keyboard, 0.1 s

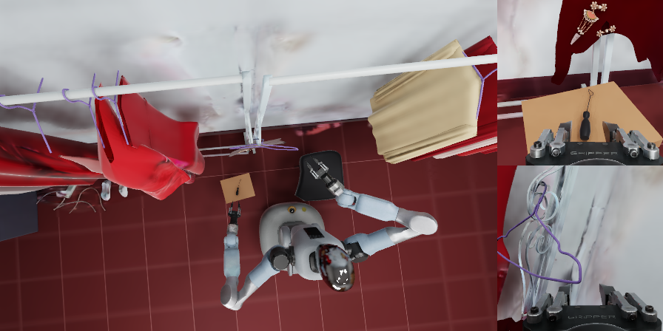R 344 1239 95, -68 0 73, 71 -26 65, 37. L -85 1685 -193, 7 55 83, 100 0 -9, 41. Camera 2154, 1 100 5, 100 -1 0

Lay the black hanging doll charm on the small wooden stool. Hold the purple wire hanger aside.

R> d4 s5 L> r5 s3
